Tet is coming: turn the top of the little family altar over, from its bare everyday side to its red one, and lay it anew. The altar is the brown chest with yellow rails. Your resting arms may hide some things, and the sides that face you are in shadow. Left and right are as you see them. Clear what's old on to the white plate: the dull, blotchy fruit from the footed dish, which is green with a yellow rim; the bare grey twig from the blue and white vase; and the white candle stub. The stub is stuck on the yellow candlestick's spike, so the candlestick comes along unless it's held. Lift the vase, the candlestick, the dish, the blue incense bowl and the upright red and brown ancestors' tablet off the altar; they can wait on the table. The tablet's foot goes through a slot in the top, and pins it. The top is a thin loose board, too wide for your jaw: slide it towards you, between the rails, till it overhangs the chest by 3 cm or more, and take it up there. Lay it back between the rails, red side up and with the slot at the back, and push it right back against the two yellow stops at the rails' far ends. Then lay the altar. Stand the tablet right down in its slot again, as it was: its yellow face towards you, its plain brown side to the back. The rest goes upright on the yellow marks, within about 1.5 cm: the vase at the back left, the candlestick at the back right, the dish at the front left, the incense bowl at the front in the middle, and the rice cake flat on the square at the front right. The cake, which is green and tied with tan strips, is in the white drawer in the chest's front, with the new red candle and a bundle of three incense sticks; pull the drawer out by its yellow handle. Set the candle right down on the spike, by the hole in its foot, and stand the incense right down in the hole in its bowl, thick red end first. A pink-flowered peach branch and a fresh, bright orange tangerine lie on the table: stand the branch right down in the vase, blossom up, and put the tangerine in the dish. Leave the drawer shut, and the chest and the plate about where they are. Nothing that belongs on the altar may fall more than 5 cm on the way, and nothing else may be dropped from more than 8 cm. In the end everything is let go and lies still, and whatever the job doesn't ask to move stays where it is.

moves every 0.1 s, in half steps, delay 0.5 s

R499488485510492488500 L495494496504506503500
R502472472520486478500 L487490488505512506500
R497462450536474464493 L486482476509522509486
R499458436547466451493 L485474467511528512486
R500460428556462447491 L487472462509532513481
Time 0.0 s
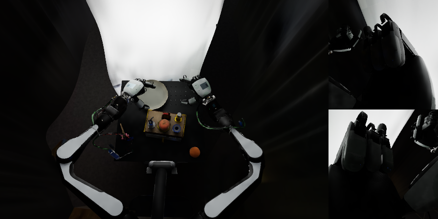C569 R528760376405530507509549414096 L482762368591538486525474593094

R500460428559460448494 L490470458507532514487
R500462428561460451493 L492472457505530518482
R500460428561460453495 L495472455503530519487
R497466428562460455492 L500470451503528519482
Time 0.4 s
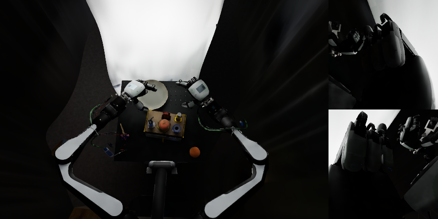C569 R525758368413549501532558425094 L482761363586544476539473588088

R495468428564460458493 L506470445502528521487
R490476427562458459489 L502478443500524527483
R487482426562456459492 L498484443501520529488
R486488429563454461488 L493494459501512524488
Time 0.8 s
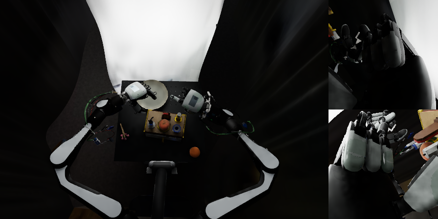C569 R522753354436577504572561466086 L481757354572555458561477576068

R486492433561456462491 L489502474500506518493
R495500455547466469491 L489506488499502512500
R503502474534476478494 L495502494
R506502495517490489500 L499502494
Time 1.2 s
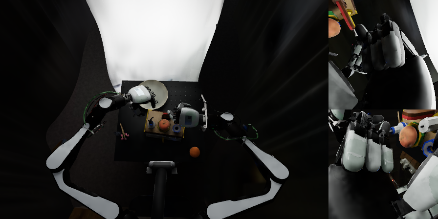C569 R519750340458587525591539515077 L481754344552567447576491564048

R507500501505498497500 L498502496
R504498503 L498502496
R505498502 L498504496
R505498502 L498502496
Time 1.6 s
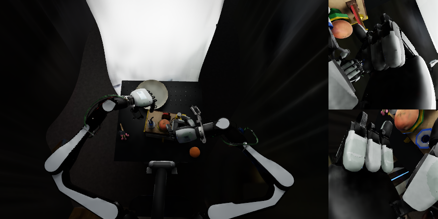C569 R516750328468583547586505550066 L479754340543572446579499561039

R505498502
R504500503
hold
hold
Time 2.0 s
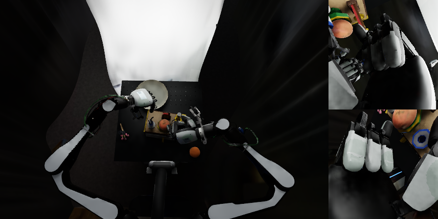C569 R517750328469581550585500552064 L479754340543572445579500561039

R499508512488500495500 L496510506486500494500
R496514522475498490500 L495520512472500489500
R489532519459492481500 L502528495456506480500
R480548505443488473500 L519524470444514470500
R478560491438486462500 L530512449452520471500
R477562485437484456500 L535502444464520473500
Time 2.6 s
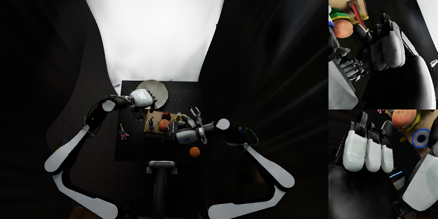C569 R517750328469581550585500552064 L479754340542572445579500561039

R481554480451486462500 L530502462482512482500
R487546480463488467500 L520512481495506494500
R485534488480492483500 L511512495500500500481
R483528502493494495500 L504506500500500500481
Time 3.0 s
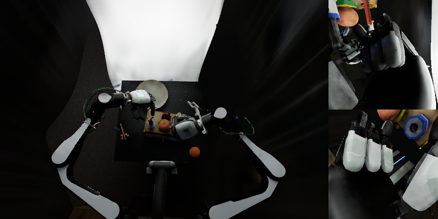C569 R520759329485598516586505551064 L481756336550542424583502556039

R488516504497496499488 L502502499500500500469
R494508501499498498488 L500502500500500500479
R495504498500498500460 L501496502502500499490
R496502497500500500460 L504490503503500496500
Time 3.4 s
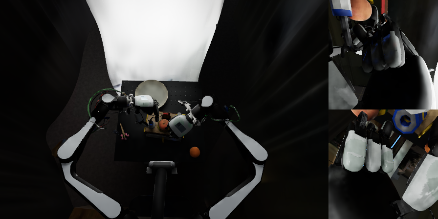C569 R520768326510598484584500554064 L486756329548528417587499550036

R496498500501500502460 L505466504
R495494503501500502463 L505444504503500496500
R511478495502504504463 L499432498503498496499
R528464488503508505463 L492434488
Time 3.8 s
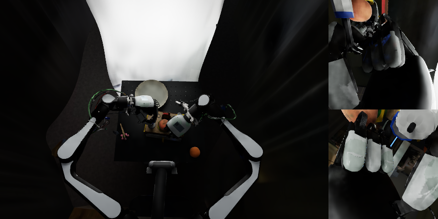C569 R519771326511598483583500556056 L486756329548528417587499550006

R561462483505524513490 L484462526521482498499
R587468485507542519490 L481484568539464498499
R612488486505556515490 L482510601547452505499
R625504486502562508490 L485526615548448511499
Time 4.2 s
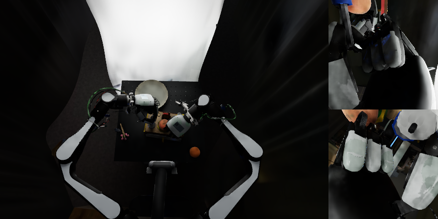C569 R519771326511598483583500555041 L487751329548528417587499550006

R610542487495560498490 L494556608541452524499
R589572486488556490490 L502584593531458534499
R562606489485550483490 L510600587526462543499
R541620493482544482490 L519604587521464545499
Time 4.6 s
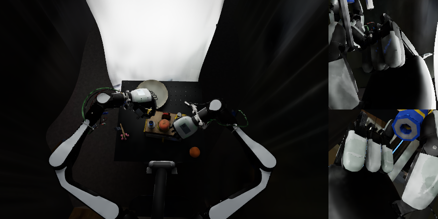C569 R526764323499599485590507542041 L485745337559542430579489560006

R528602497486534485490 L525606588516464550499
R516578501489524488490 L529610593513464556499
R504548503495512496490 L522600588509462558499
R496530505 L523592576503460555499
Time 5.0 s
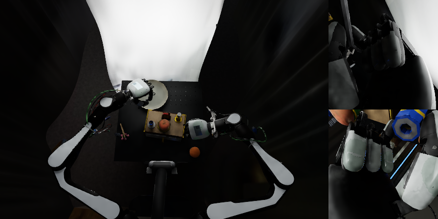C569 R543772323493599485599508506041 L481756359565569468559480578005

R495516498 L523570554500464545499
R495508498 L523556536497468538499
R497502499 L522544516496478527499
L514536506497484517499
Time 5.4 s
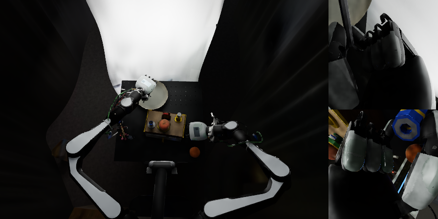C569 R548789323497598479599500485041 L479775378539592494542488590005

L517532498499494507499
L515528499
L508516498
L502506499
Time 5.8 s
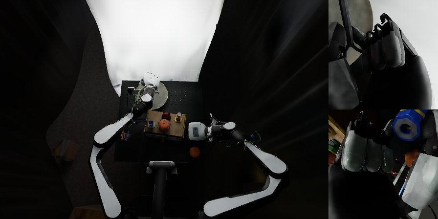C569 R547791324497598479599500484041 L477786389509600500520498598005

hold
hold
R500500500502500499523 L501500502500500500531
R500500500502500499523 L501500502500500500531
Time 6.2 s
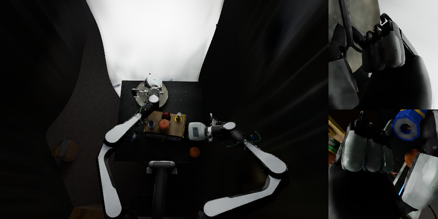C569 R547791324497598479599500484041 L479791389505600500516499599005

R498498496500500500519 L503496501500500500523
R495496491499498503512 L507492501502500499514
R491484469501498502509 L513466498501504497509
R492472448500498500507 L518444495501506497507
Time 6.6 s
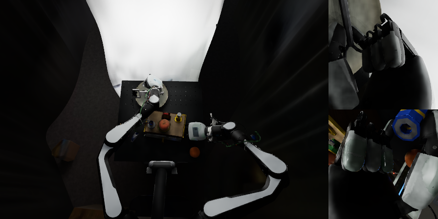C569 R547791324497598479599500484041 L479792389504600500516500599006

R500452478496512506500 L520426478502514495509
R514436522496526511496 L510424463502520495508
R518420567487544522493 L507420447504524494511
R514412580473552531495 L503414445505526493510
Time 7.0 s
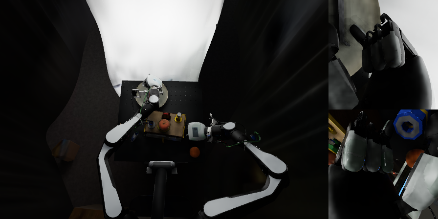C569 R546791323496598479599501484051 L479792389504600500516500599024

R494426586464550536492 L504406442508526494513
R477442583459544539493 L506402441511526495511
R447470576453534540490 L509410430512526496515
R424492572449526537492 L515420423512526496513
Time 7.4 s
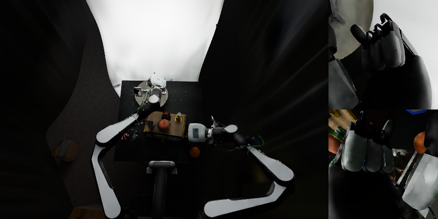C569 R545782319487595473596505474053 L485780383506600499528499596028

R414506564447520533490 L522442406507530501518
R406508554447516532493 L526458397506532504515
R427504533458510524494 L534478382504536507521
R446504514471506517500 L539488370504540512518
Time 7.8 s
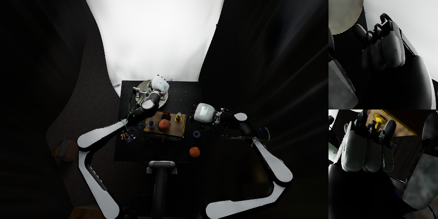C569 R545769333453577457578513439046 L488763372509600503546493589037

R470502502487502509500 L541504369502540513523
R489506501 L542512375500538513518
R498504501 L525524420498526514517
L509530460497516513512
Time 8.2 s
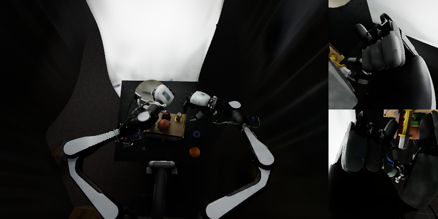C569 R532767344429544445563504422037 L494753355508599507563490577049

L499520489497506508509
L500510496499502503507
L500502500500500500506
L500502500500500500505
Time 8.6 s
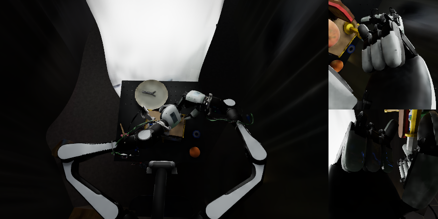C569 R527767345426534442562501421035 L502753332501600507581495558067

hold
hold
L495528498496500502500
L491556496496500505500
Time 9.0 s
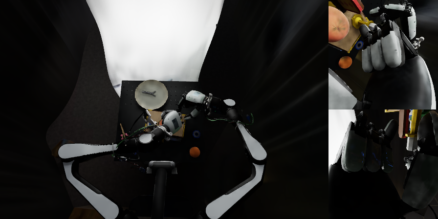C569 R527767345426534442562501421035 L502756329496600507584499555073

L493552499497498504500
L501534502500500500500
L504512503502502499484
L503504501500502500484
L500502500500500500460
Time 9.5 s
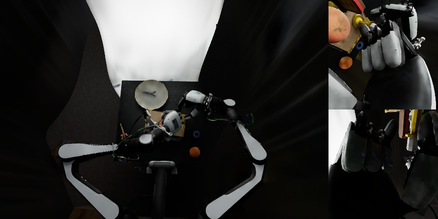C569 R527767345426534442562501421035 L502759329497600506584499555073

L500502500500500500460
L502494504502500499460
L505486504504500498460
L488466508503496496460
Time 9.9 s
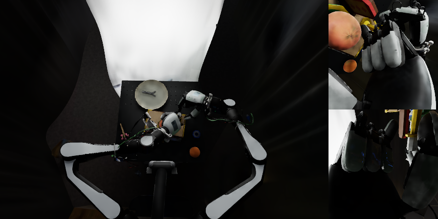C569 R527767345426534442562501421035 L502764330496600506584500555069

L472448512504494495460
L459412543519500484490
L454390568528508472490
L442414599529512474490
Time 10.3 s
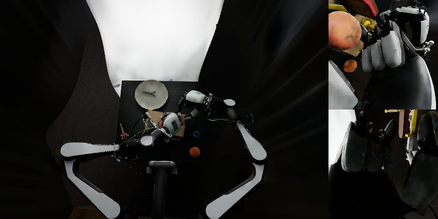C569 R527767345426534442562501421035 L502765329496600506584500555049

L431448620526512480490
L419480637521510492490
L420496642517512498490
L436512622513518504490
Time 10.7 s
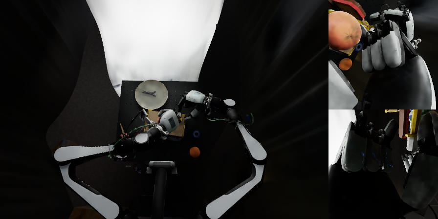C569 R527767345426534442562501421035 L499754333503599511585491552049

L454524604510524506490
L475546574503528510490
L488560556499530512490
L498578535494530514490
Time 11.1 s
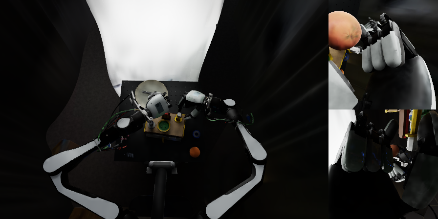C569 R527767345426534442562501421035 L490744354517595526588473539049

L504588525490530516490
L507594519488530517490
L509592518488530515490
L513588516487526514490
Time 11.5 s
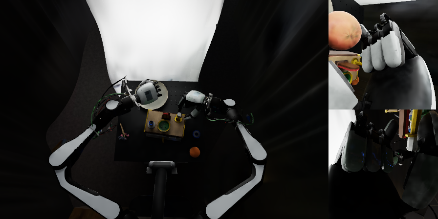C569 R527767345426534442562501421035 L481748370517594530594475525049

L514584513487524514490
L516578510487520514490
L520570508488516511490
L520558499490512507490
